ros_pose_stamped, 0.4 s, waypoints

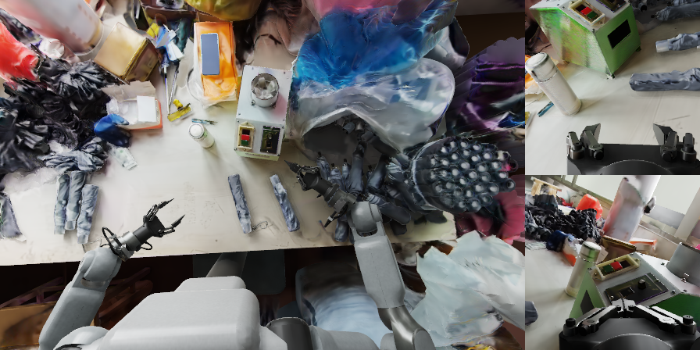R 431 -262 217, 62 74 -24, 76 -51 40, 0. L 289 138 152, 52 -61 -60, -85 -45 -28, 72. Camera 337 -177 1082, 6 0 -100, -5 -100 0
right_pose: {position: {x: 0.4313, y: -0.2619, z: 0.2171}, orientation: {x: -0.629, y: -0.476, z: -0.599, w: 0.138}}
right_gripper: {position: 0.0000}
left_pose: {position: {x: 0.2891, y: 0.1379, z: 0.1518}, orientation: {x: 0.731, y: -0.514, z: 0.434, w: 0.111}}
left_gripper: {position: 0.0720}

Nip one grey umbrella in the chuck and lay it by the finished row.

right_pose: {position: {x: 0.4418, y: -0.2609, z: 0.2195}, orientation: {x: -0.614, y: -0.494, z: -0.600, w: 0.137}}
left_pose: {position: {x: 0.2897, y: 0.0291, z: 0.1333}, orientation: {x: 0.583, y: -0.698, z: 0.395, w: 0.131}}
left_gripper: {position: 0.0713}
